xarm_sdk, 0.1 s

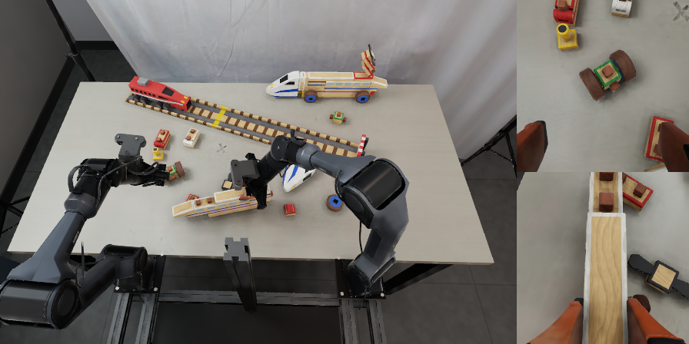R 208 22 99, -9 52 -85, 97 24 4, 31. L 230 276 165, 50 -5 -86, -11 -99 0, 82. Camera -192 -49 903, 50 3 -86, 3 -100 -2
right.set_servo_cartesian([208.5, 22.0, 99.0, 177.5, -31.9, 105.0])
right.set_gripper_position(264)
left.set_servo_cartesian([230.1, 276.1, 165.0, -180.0, -30.4, -6.2])
left.set_gripper_position(701)

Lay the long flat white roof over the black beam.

right.set_servo_cartesian([210.2, 14.4, 85.6, 176.3, -31.1, 106.0])
right.set_gripper_position(150)
left.set_servo_cartesian([230.1, 276.0, 165.1, -180.0, -30.4, -6.2])
left.set_gripper_position(712)
